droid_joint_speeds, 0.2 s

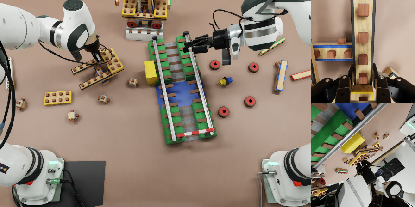R joints 9 13 17 -129 95 125 76, 466 -100 220, 0 93 -36, -81 21 54, 50. L joints -26 19 2 -127 -1 145 -143, 501 310 65, -2 0 -100, 86 50 -2, 32. Camera -93 19 1035, 35 1 -94, 0 -100 -1

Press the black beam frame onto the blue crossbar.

[0.00, 0.00, 0.00, 0.00, 0.00, 0.00, 0.00, 0.44, 0.00, 0.03, 0.00, 0.00, 0.00, 0.03, 0.00, 1.00]
